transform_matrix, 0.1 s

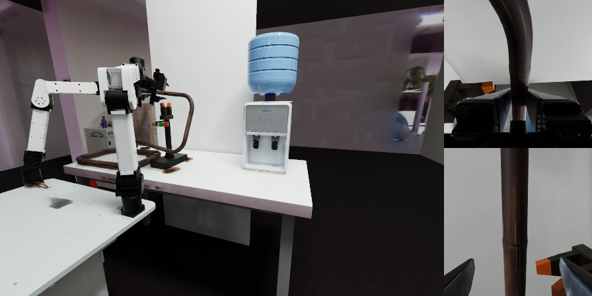R 413 -154 427, 96 -9 -27, -26 12 -96, 65. L 482 -10 431, 88 -48 -5, 1 -9 100, 20. Camera -436 -820 377, 90 37 -23, 38 -92 -1
right matrix: -0.122 -0.259 0.958 0.413 -0.989 0.119 -0.093 -0.154 -0.090 -0.959 -0.271 0.427; gripper: 0.065
left matrix: 0.480 0.011 0.877 0.482 0.874 -0.095 -0.477 -0.010 0.078 0.995 -0.055 0.431; gripper: 0.020

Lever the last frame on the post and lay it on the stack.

right matrix: -0.099 -0.275 0.956 0.378 -0.991 0.115 -0.069 -0.155 -0.091 -0.954 -0.284 0.428
left matrix: 0.516 0.001 0.857 0.460 0.854 -0.082 -0.514 -0.015 0.069 0.997 -0.043 0.435; gripper: 0.000
